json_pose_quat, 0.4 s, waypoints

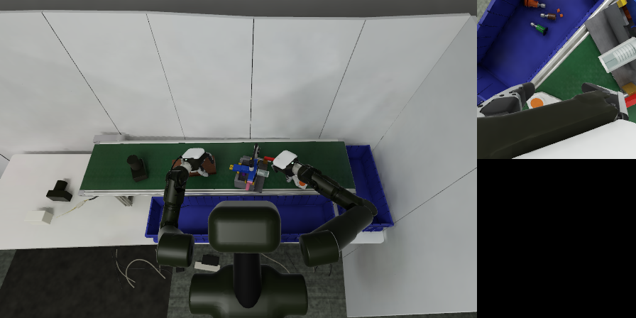R 397 -176 157, -7 -4 -100, 74 67 -7, 59, tips -7 110 175, -8 187 179, -15 118 112, -34 121 109, -54 124 107. L 427 165 183, -12 -47 -88, 97 -25 1, 58, tips 7 115 171, 9 192 173, 20 125 109, 38 127 108, 58 129 106. Camera -161 9 1270, 51 2 -86, -1 -100 -2
{"right": {"position": [0.397, -0.176, 0.157], "rotation": [0.022, -0.408, -0.912, 0.030], "gripper": 0.059, "thumb": [-0.007, 0.110, 0.175], "index": [-0.008, 0.187, 0.179], "middle": [-0.015, 0.118, 0.112], "ring": [-0.034, 0.121, 0.109], "little": [-0.054, 0.124, 0.107]}, "left": {"position": [0.427, 0.165, 0.183], "rotation": [0.156, 0.767, 0.591, -0.195], "gripper": 0.058, "thumb": [0.007, 0.115, 0.171], "index": [0.009, 0.192, 0.173], "middle": [0.020, 0.125, 0.109], "ring": [0.038, 0.127, 0.108], "little": [0.058, 0.129, 0.106]}}

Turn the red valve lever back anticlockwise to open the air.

{"done": true}
